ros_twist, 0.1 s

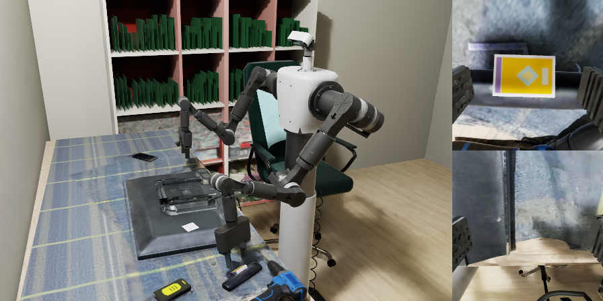R 487 -430 119, 2 1 -100, 0 -100 -1, 80. L 540 508 50, -8 16 -98, -89 -46 0, 72. Camera 980 1619 903, -32 -88 -34, -94 34 0

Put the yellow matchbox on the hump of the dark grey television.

right_twist: {linear: {x: 0.000, y: 0.000, z: 0.000}, angular: {x: 0.00, y: 0.00, z: 0.00}}
right_gripper: {position: 0.080}
left_twist: {linear: {x: -0.001, y: -0.009, z: -0.058}, angular: {x: 0.03, y: 0.00, z: -0.05}}
left_gripper: {position: 0.072}
